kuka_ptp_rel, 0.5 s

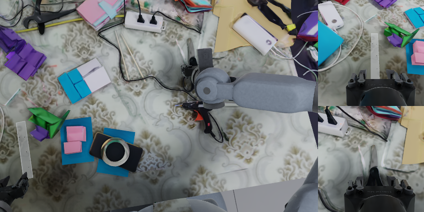R joints 3 47 -77 104 121 -5 58, 508 -167 15, 50 -2 -87, -5 -100 0, 58. L joints 73 34 41 -135 -101 -21 -13, 226 433 94, 50 2 -87, 5 -100 0, 51. Camera 152 13 1149, 20 -3 -98, -16 -99 0

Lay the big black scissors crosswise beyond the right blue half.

R: PTP_REL {A1 -0.15, A2 0.30, A3 0.07, A4 -0.36, A5 -0.38, A6 -0.25, A7 0.04}
R: GRIP(11.6)
L: GRIP(51.5)
